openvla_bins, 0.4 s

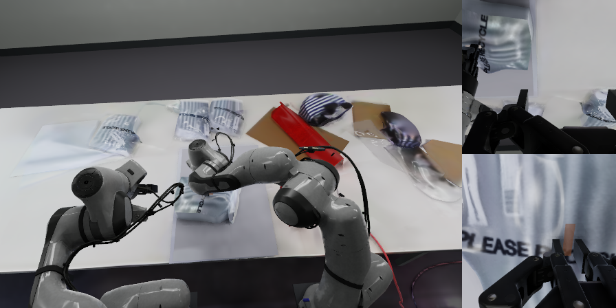R -116 187 1160, 4 65 76, -9 76 -65, 21. L -331 136 859, -3 21 98, -100 5 -4, 89. Camera 1123, -3 -64 -77

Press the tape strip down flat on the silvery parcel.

127 135 138 129 128 128 0 128 128 128 128 128 128 255
